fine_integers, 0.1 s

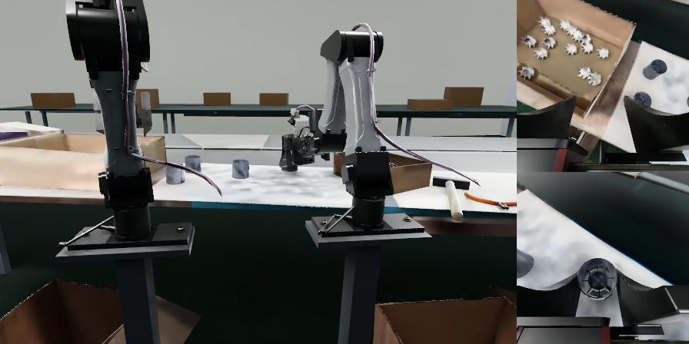R 443 -155 34, 87 40 -28, 41 -91 -1, 54. L 329 320 160, 88 17 -45, 20 -98 0, 83. Camera -565 52 286, 96 -10 -27, -11 -99 0
44272,-15514,3406,-22727,-4851,-17058,5383,32877,31965,15981,-25785,-2586,-15929,8346

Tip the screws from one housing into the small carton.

44388,-15445,2627,-22562,-4750,-17206,4284,32867,31954,15989,-25795,-2585,-15922,8372
